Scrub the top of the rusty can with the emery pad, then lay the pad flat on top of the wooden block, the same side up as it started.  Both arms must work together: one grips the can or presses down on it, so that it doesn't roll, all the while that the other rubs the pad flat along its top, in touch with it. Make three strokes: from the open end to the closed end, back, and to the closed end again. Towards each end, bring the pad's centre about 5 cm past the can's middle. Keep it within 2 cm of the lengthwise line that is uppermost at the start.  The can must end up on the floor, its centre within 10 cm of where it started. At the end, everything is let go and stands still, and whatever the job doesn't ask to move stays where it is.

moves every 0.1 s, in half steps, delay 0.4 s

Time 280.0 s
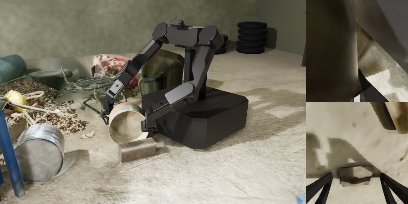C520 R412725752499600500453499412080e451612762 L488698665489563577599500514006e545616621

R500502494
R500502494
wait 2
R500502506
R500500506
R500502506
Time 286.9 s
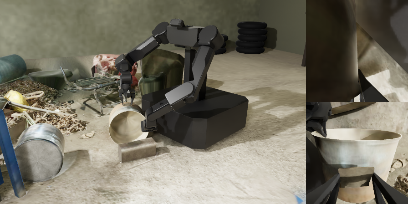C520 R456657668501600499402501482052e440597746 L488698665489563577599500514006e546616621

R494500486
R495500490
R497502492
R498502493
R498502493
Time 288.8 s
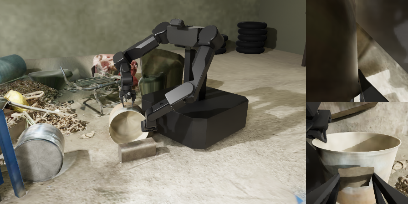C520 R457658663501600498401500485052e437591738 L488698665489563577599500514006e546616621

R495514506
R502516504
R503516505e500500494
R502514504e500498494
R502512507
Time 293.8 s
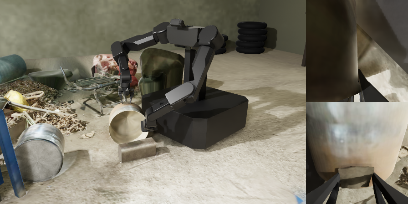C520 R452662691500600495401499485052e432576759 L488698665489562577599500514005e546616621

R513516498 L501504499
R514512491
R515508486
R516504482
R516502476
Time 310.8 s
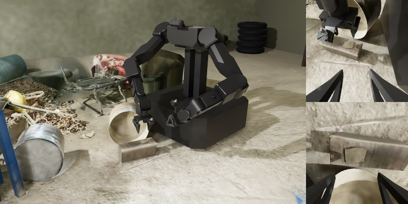C520 R482685629499600500413499450070e461593690 L520661607444560557573503568044e608598597

R506500500
hold
hold
hold
hold
hold
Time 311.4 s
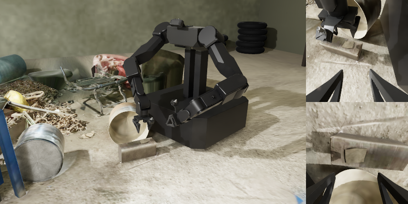C520 R483685629500600500413500450070e461593690 L520661607444560557573503568044e608597597

hold
hold
hold
hold
hold
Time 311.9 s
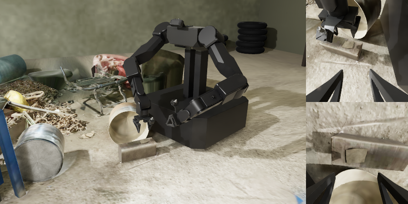C520 R483685629500600500413500450070e461593690 L520661607444560557573503568044e608597597

hold
hold
hold
hold
hold
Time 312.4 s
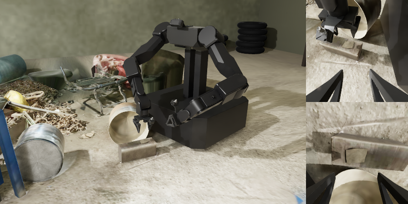C520 R483685629500600500413500450070e461593690 L520661607444560557573503568044e608597597

done
